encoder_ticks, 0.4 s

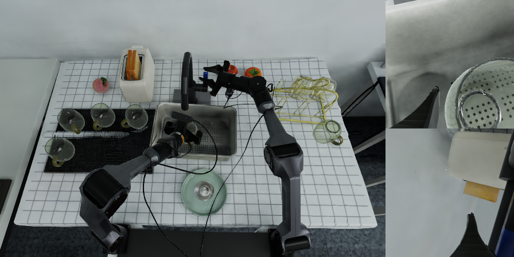R joints 10 140 -130 75 49 80, 587 -15 210, 46 85 -26, -88 39 -28, 38. L joints -36 106 -63 57 14 -70, 409 54 78, 64 -22 -74, -32 -95 0, 99. Camera 9 -1 937, 42 3 -91, 3 -100 -2
2162,3636,573,2901,2607,2954,38,1636,3259,1331,2700,2210,1251,99

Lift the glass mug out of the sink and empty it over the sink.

2161,3628,583,2908,2599,2943,38,1636,3259,1331,2700,2210,1251,100
